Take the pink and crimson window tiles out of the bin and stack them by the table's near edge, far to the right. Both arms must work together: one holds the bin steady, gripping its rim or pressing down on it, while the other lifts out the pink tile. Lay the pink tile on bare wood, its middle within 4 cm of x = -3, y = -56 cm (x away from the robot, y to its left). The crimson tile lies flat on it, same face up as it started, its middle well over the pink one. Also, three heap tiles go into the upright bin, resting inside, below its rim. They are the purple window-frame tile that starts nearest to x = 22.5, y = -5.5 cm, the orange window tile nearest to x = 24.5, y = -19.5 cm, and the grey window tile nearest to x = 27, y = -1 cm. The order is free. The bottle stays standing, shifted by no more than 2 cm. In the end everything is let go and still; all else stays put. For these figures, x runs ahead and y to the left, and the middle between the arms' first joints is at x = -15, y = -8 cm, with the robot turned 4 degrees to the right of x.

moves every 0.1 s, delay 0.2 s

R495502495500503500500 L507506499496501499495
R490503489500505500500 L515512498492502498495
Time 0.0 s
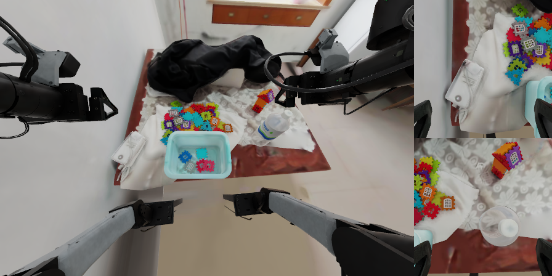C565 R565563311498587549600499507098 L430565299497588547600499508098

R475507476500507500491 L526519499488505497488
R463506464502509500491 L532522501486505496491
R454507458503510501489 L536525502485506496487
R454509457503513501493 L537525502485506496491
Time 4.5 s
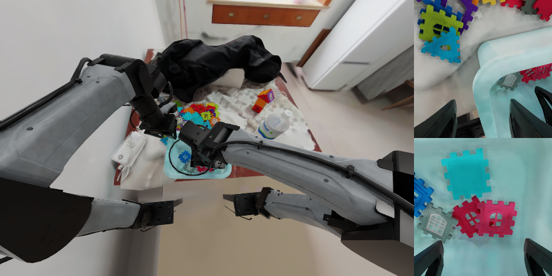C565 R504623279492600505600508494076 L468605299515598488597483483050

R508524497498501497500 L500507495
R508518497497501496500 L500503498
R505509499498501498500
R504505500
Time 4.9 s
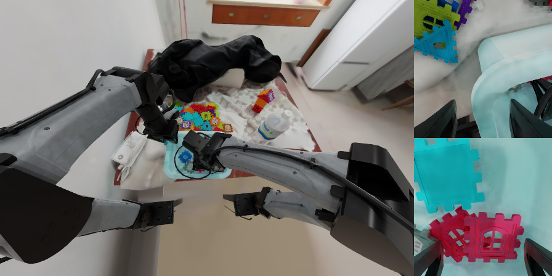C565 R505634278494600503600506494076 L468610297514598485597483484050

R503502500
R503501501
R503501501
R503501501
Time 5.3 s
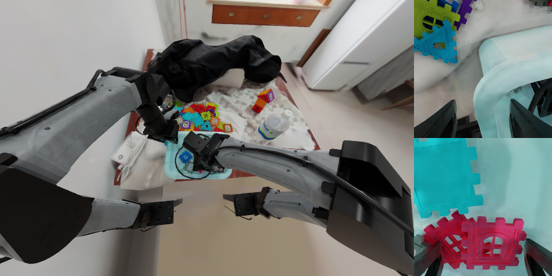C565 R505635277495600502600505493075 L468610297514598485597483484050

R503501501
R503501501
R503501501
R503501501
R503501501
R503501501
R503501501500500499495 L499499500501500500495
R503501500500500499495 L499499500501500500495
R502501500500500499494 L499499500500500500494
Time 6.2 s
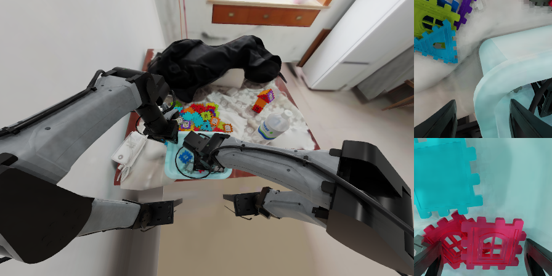C565 R506635277495600501600505493074 L468610297514598485597483484049

R501501501500500499494 L500498500501500500494
R501501501500500499494 L500498501501500500494
R501501501501500499494 L500498500501500500494
R501500501501500499494 L499498500501500500494
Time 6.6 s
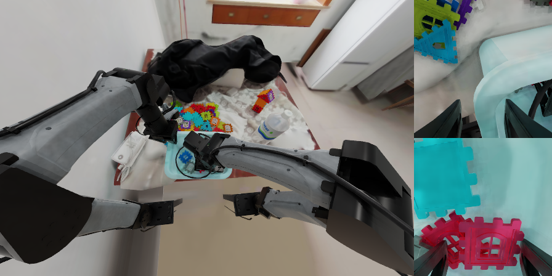C565 R506635277495600501600505493066 L468610297514598485597483484041

R501500501501500499494 L499498500501500500494
R502501501501500499494 L499498500501500500494
R502501501501500499494 L499498501501500500494
R502501501501500499494 L499498501501500500494
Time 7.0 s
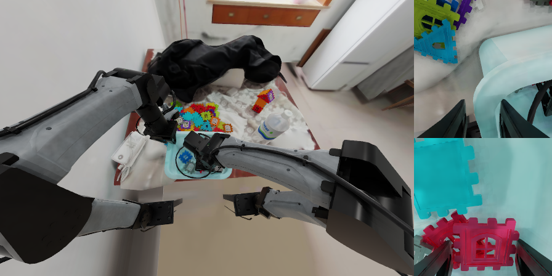C565 R506635277495600501600505493058 L468610297514598485597483484032

R503501501501500499494 L499498501501500500494
R503501501501500498494 L499498501501500500494
R503501501501500498495 L499498501501500500494
R503501501501500498495 L498498501501500501494
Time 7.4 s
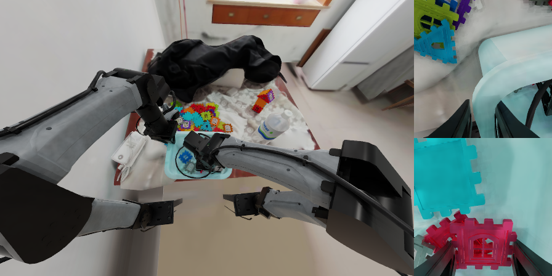C565 R505635277494600501600506493053 L468610297515598484597483484023

R503500501501500498507 L498498501501500501494
R503501501 L498498501501500501495
R503501501 L498498501501500501495
R503501501 L498498501501501501507
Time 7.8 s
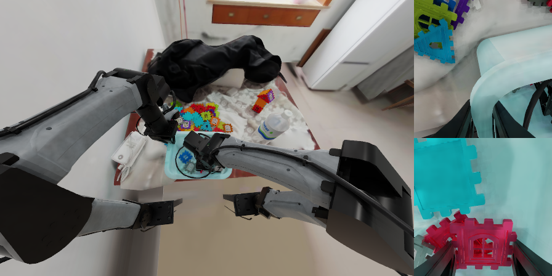C565 R505635277494600501600506493052 L469610297516598484597482485020

R503501501 L498498501
R503501501 L498498501
R503501501 L498498501
R503500501 L498498501
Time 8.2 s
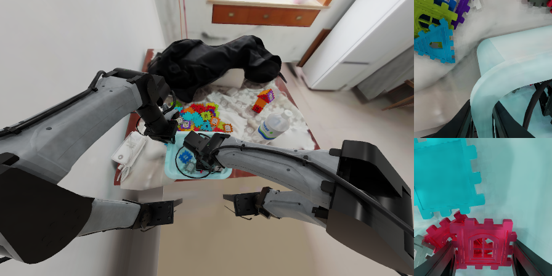C565 R506635277494600501600506493052 L469610297516598484597482486020

R502500501 L498498501
R502500501 L498498502
R502500502 L498498502
R502500502 L498498502
R502500502 L498498502
R502500502 L498498502
R501500502 L498498502
R501500502 L499498502
R501500502 L499498502
R501500502 L499498502
R501500502 L499498502
R501500502 L499498502
L498498502
L498498502
L499498502
L499498502
L499498502
L499498502
L499498502
L499498502
R498489504501500500500 L499498502
R495477507501500501500 L499498502
R491466507
R482457509501498506500
R481450507500497506500 L502501498
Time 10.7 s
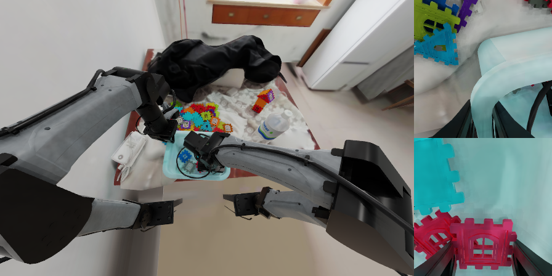C565 R509634277501600500600499493052 L468610298514598486597484482020

R482445504500496506500 L503501498499497498500
R483435505501496508500 L503501498499498498500
R484428506501496509500 L503501497498498498500
R492425509503500510500 L503501496498498498500
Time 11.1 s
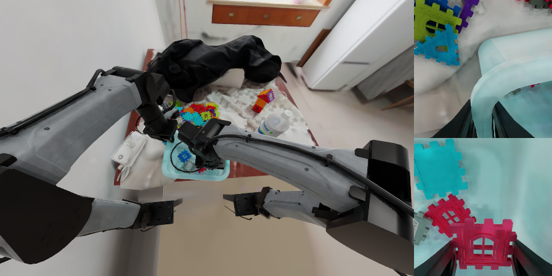C565 R508621277506600497600494493052 L468610298513598486597484482019

R499424511505503512500 L503501497499498498500
R526448510506511512500 L503501497499498498500
R548469507507517512500 L503501496498498498500
R569489500505520508500 L503501496498498498500
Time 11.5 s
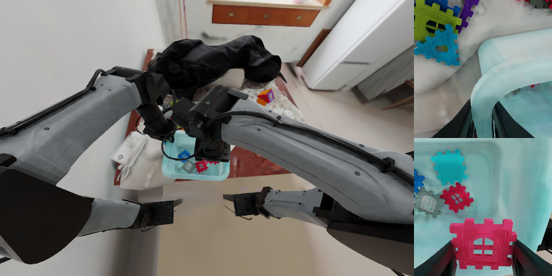C565 R510601279505600497599494490052 L468610298513598487597485482019

R577501493503520504500 L503501496498498498500
R578507492502518503500 L503501496498498498500
R577508492503517502500 L503501496498498498500
R577509495503514502500 L503501497498498498500
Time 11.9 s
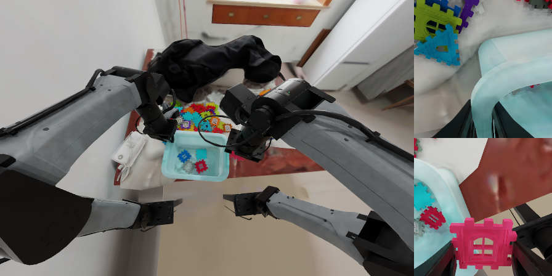C565 R534598281502600501593499462052 L468610298513598487597485482019

R577510498503510502500 L504501497498498498500
R571513501503505502500 L503501497499498498500
R566514506504500502500 L503501498
R553514508504496502500 L503501497498498499500
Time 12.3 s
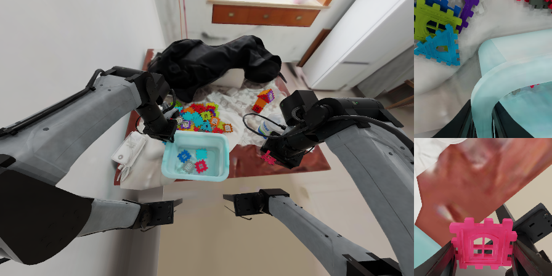C565 R564602279503600500577497436052 L468610298513598487597485482019

R544514509504493502500 L502501496498498499500
R550519511505494501500 L502502498498498499500
R561524514505496500500 L502502498499497499500
R564531513504497501500 L502502498499498499500
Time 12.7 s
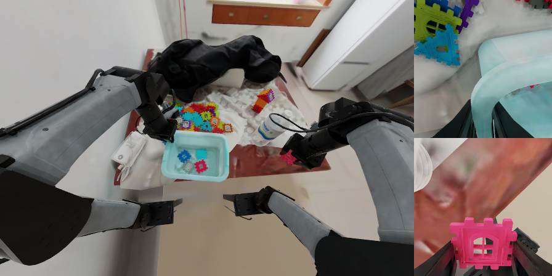C565 R585608280504600500571497430052 L468610298513598487597485482019

R563533513504498502500 L502502497498498499500
R551533513505498502500 L502501496498497499500
R541531515506498501500 L502501497498497499500
R523526514507497500500 L502502497498497499500
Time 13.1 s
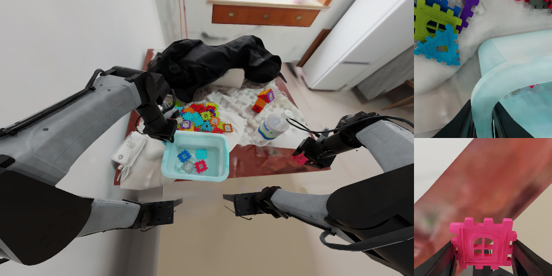C565 R606622282503600498568496426052 L468610298513598487597485482019

R509525511506497501500 L502502498498497499500
R498519506505498502500 L502502498498497499500
R493516503503498504500 L502502497498497499500
R496507505504498503518 L502502498498497499531
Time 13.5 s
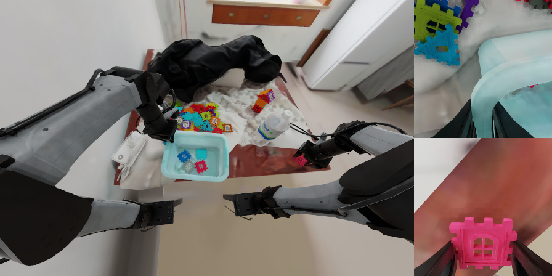C565 R614633284504600499567496426052 L468610298513598487597485482019

R499501507506498502518 L502502498498498499531
R499499509506498501511 L502502498498498499516
R497499511507498502500 L502502498499498499500
R497499511507498502500 L502502498499497499500
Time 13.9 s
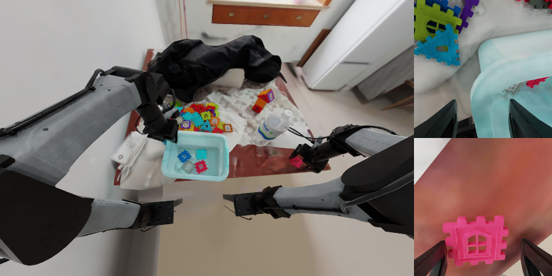C565 R614636281503600496567495426069 L468610298513598487597485482049

R497499511507498502500 L502502497498497499500
R496499511507498502500 L502502496497497499500
R496499511507498502500 L502503497497497499500
R497499511507498502500 L502503498498497499500
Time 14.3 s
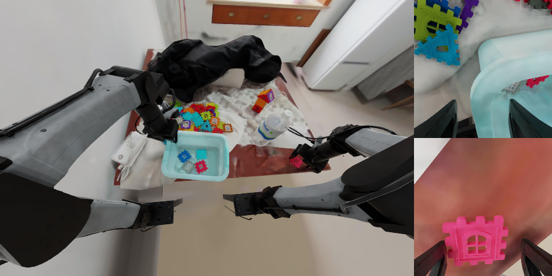C565 R614636281503600496567495426070 L468609298513598487597485481049

R496499511507498502500 L502503498498497499500
R496499511507498502500 L502503497498497499500
R496499511507498502500 L502503497498497499500
R497499511507498502500 L502503497497497499500
R497499511507498502500 L502503496497498499500
R497499511507498502500 L502503497497498499500
R496499511507498502500 L503503498498497499500
R496499511507498502500 L503503498498497499500
R496499511507498502500 L502503497498497499500
R497499511507498502500 L502503497497497499500
R497499511507498502500 L502503497497497499500
R497499511507498502500 L502503497498497499500
R496499511507498502500 L502503498498497499500
R496499511507498502500 L502503497497497499500
R496499511507498502500 L502503497497497499500
R497499511507498502500 L503503498498497499500
R497499511507498502500 L503503498498497499500
R497499511507498502500 L502503497498497499500
R496499511507498502500 L502503497497497499500
R496499511507498502500 L502503497497497499500
R496499511507498502500 L502503497498497499500
R497499511507498502500 L502503498498497499500
R494490508506498504500 L500494495496498499500
R491480506504498505500 L498486493495498499500
R487462508505499505496 L497474504498499498500
R493444515508500500500 L495467515502498497500
R478437516512502496494 L492473540506499497500
R458439514513504494494 L490485558507501497500
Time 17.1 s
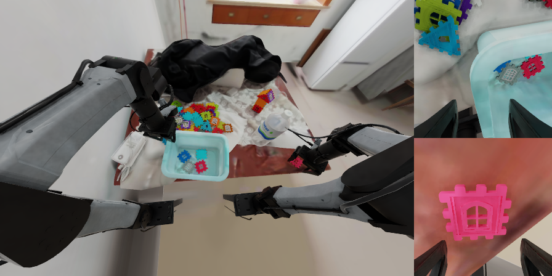C565 R609632277494599488568495426068 L467602297513598486597484481049

R437447508511505495494 L490502566506511500500
R426456502510506497494 L491511562505521504500
R421464500509504499494 L496515548505530507507
R421467500509502499494 L498517535504534508507
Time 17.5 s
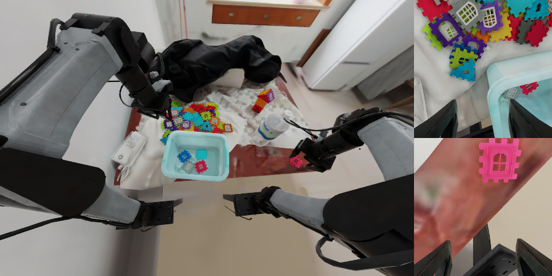C565 R594614277500600492569494428059 L464593316515599500595485473049

R428473503510500501494 L500518523502536509507
R435478505511498502494 L502519518500536510500
R439480507511497503494 L507525517499542511506
R439480507510495505494 L509531519498546512505
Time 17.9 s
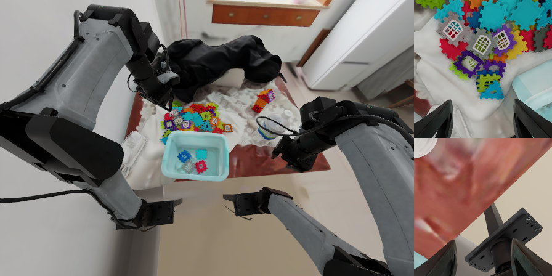C565 R569605276504600494575493435051 L462594329507600505582497443058

R428478508508490506494 L510547517494541511505
R416478506506484508494 L509560517492533509500
R407481506502480507494 L506567509491519505500
R405483504500478507494 L503570499490508503500
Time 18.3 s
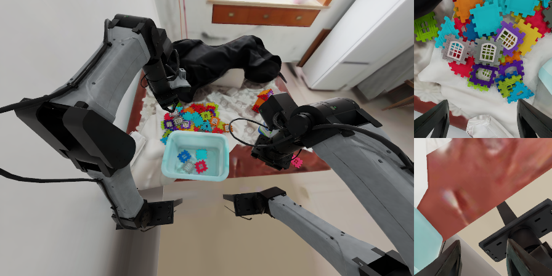C565 R548601277506600500587495450042 L465601335498600506550506414065

R403486504500476508494 L501559488489502502500
R401488504500475510494 L500548484488500502500
R414506502500480511494 L501535486489499501500
R429524499500485511494 L502527490492499500500
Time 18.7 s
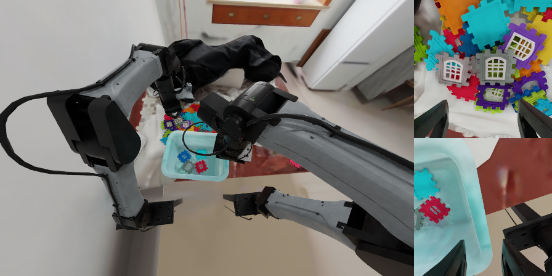C565 R519599279507600500598493479034 L465615337495600504539505408066

R458539491498491509494 L503524492493498500500
R478547486497495506494 L503523492493498500500
R493546483495498503494 L503521492493498500500
R495540485495500502494 L503521492493498500500
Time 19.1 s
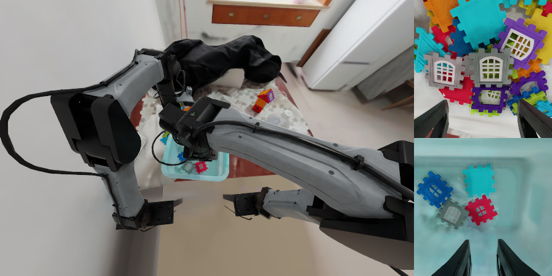C565 R499609281501600505600500495025 L465617336495600502539504408066

R495531488496500502494 L503522492493498500500
R494525490497501503494 L503521492493498500500
R494520491497500503494 L503521492493498500500
R496517491497500502495 L503521492493498500500
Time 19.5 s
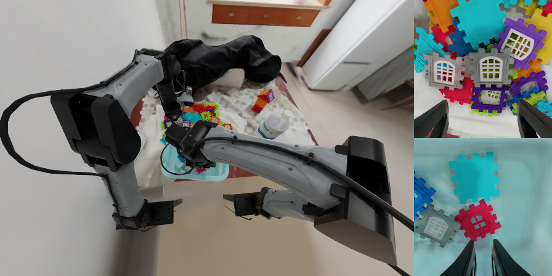C565 R499624279503600504600497495016 L465617336495600502539504408066

R495510492497500503500 L503521492493498500500
R493504494498500504500 L503521492493498500500
R491499496498500505500 L503520493494498500500
R491498496498499504500 L502514495496498500500
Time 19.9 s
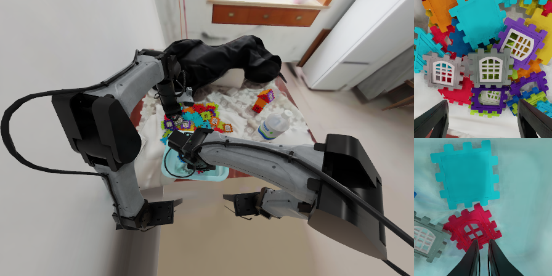C565 R501630277505600502600495494011 L465619335494600500539503408066

R492498495498499504500 L502506498
R491497495498499505500 L502501500
R491497496499499505500 L502501500
R491497496499499505500 L502501500
